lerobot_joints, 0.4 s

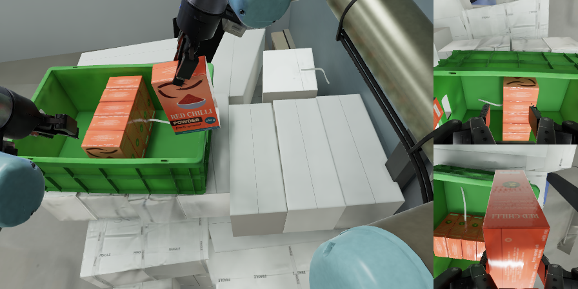R joints 111 -72 59 -86 -64 -73, 512 159 452, -3 46 -89, -99 -13 -3, 59. L joints 80 -124 112 -105 -87 -9, 373 395 414, 44 -1 -90, -1 100 -2, 52. Camera 5 -5 874, 59 12 -80, 8 -99 -10
{"right_j1.pos": 111.3, "right_j2.pos": -72.3, "right_j3.pos": 58.7, "right_j4.pos": -86.0, "right_j5.pos": -64.3, "right_j6.pos": -73.4, "right_grip.pos": 68, "left_j1.pos": 79.7, "left_j2.pos": -124.4, "left_j3.pos": 112.1, "left_j4.pos": -104.7, "left_j5.pos": -86.7, "left_j6.pos": -9.3, "left_grip.pos": 60}

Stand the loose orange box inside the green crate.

{"right_j1.pos": 117.1, "right_j2.pos": -60.1, "right_j3.pos": 48.2, "right_j4.pos": -93.8, "right_j5.pos": -63.0, "right_j6.pos": -58.3, "right_grip.pos": 21, "left_j1.pos": 79.7, "left_j2.pos": -124.4, "left_j3.pos": 112.1, "left_j4.pos": -104.7, "left_j5.pos": -86.7, "left_j6.pos": -9.3, "left_grip.pos": 60}
